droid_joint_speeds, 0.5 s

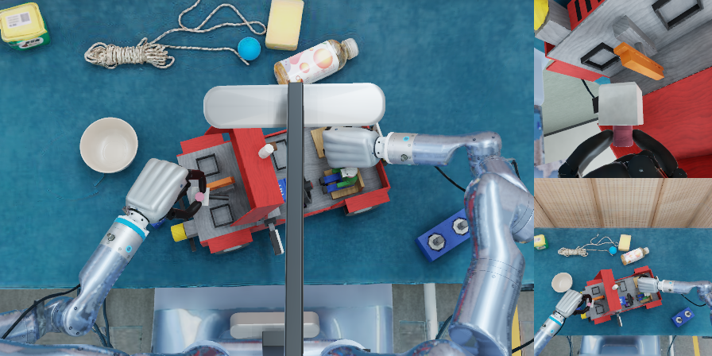R joints 64 -89 -12 -39 -132 63 -7, 450 -143 74, 21 -16 -96, -18 96 -20, 6, tips -26 101 103, -49 107 128, -53 87 95, -55 85 65, -70 83 53. L joints -10 -76 -21 -119 83 46 24, 306 133 186, -12 -79 -61, 92 -32 24, 16, tips 19 102 111, 43 111 135, 38 76 82, 48 75 63, 62 70 51. Camera 49 14 1346, 25 0 -97, 0 -100 0

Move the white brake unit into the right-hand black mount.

[0.00, 0.00, 0.00, 0.00, 0.00, 0.00, 0.00, 1.00, 0.000, 0.000, 0.000, 0.000, 0.000, 0.000, 0.000, 0.000, 0.000, 0.000, 0.000, 0.000, 0.000, 0.000, 0.000, -0.48, 0.16, -0.19, 0.14, -0.99, -0.20, 0.06, 1.00, 0.000, 0.000, 0.000, 0.000, 0.000, 0.000, 0.000, 0.000, 0.000, 0.000, 0.000, 0.000, 0.000, 0.000, 0.000]
